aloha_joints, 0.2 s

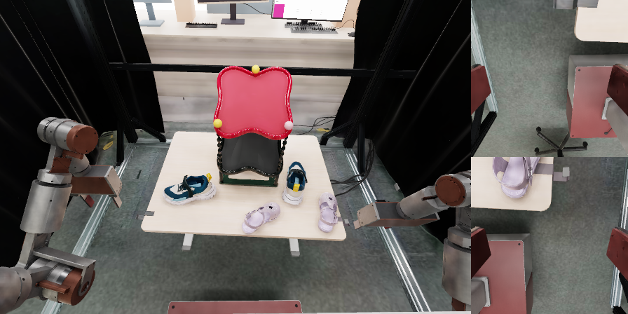R joints 114 -69 -83 -115 24 126 4, 385 -426 186, 25 0 -97, -1 -100 0, 84. L joints -115 -87 105 -108 -11 133 -19, 465 423 198, -3 2 -100, -2 -100 -2, 84. Torso joints 0. Base. Camera 60 -2 830, 69 -1 -72, -1 -100 0
[-2.013, -1.523, 1.836, -1.882, -0.197, 2.321, -0.331, 1.00, 1.994, -1.202, -1.447, -2.015, 0.419, 2.194, 0.071, 1.00, 0.000, 0.000, 0.000, 0.000]

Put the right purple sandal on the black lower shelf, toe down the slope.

[-2.013, -1.523, 1.836, -1.882, -0.197, 2.321, -0.331, 1.00, 1.994, -1.202, -1.447, -2.015, 0.419, 2.193, 0.071, 1.00, 0.000, 0.004, 0.009, 0.015]
